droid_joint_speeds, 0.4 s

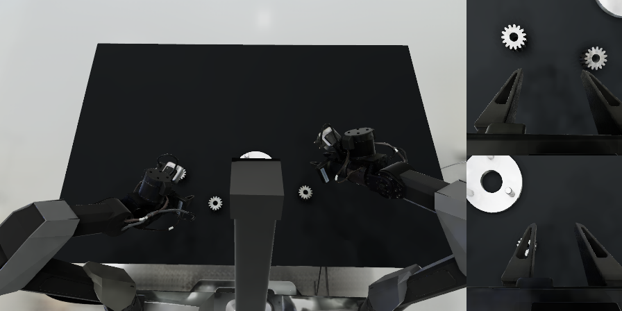R joints 30 74 -54 9 -6 -15, 339 -185 138, 51 35 -79, 59 -81 2, 43. L joints -43 65 -28 -5 20 -2, 249 199 102, 51 -28 -82, -44 -90 4, 64. Camera 19 33 923, 39 2 -92, 2 -100 -2

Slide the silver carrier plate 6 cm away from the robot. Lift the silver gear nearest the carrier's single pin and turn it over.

[0.23, 0.37, -0.25, 0.03, -0.02, -0.12, 0.55, -0.30, 0.31, -0.10, -0.07, 0.15, -0.02, 0.33]
